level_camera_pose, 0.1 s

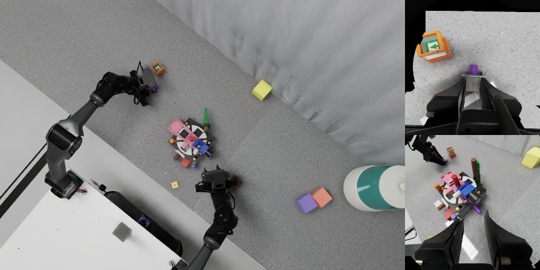R 46 1382 100, -19 65 74, 98 9 17, 35. L -195 1480 427, 46 87 18, 37 0 -93, 23. Camera 1503, 1 99 16, 100 -1 0
R512846275481565574598509517035 L451870357546587518537500407023

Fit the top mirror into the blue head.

R506842274479566572595532497035 L455861344553579532525521406000
